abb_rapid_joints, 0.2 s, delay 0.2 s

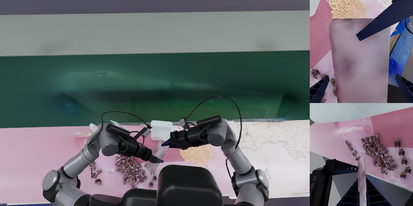R joints -42 -34 20 -111 -86 84 -28, 318 27 232, -3 76 -65, -15 -65 -75, 10. L joints -24 55 -13 -129 92 77 66, 262 62 219, 0 -73 -69, -47 -60 64, 103. Camera 44 59 1234, 45 3 -89, 8 -100 1
T_ROB_R: MoveAbsJ [-42.4,-34.3,20.1,-110.5,-85.6,83.9,-27.9], vmax, fine, tool0;
T_ROB_R: g_MoveTo 10.2;
T_ROB_L: MoveAbsJ [-24.1,55.0,-13.3,-129.4,92.4,77.0,65.8], vmax, fine, tool0;
T_ROB_L: g_MoveTo 102.6;

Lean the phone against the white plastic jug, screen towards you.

T_ROB_R: MoveAbsJ [-42.4,-34.4,20.1,-110.5,-85.6,84.1,-27.9], vmax, fine, tool0;
T_ROB_R: g_MoveTo 0.0;
T_ROB_L: MoveAbsJ [-22.6,58.3,-7.9,-129.4,97.7,78.9,67.5], vmax, fine, tool0;
T_ROB_L: g_MoveTo 103.3;
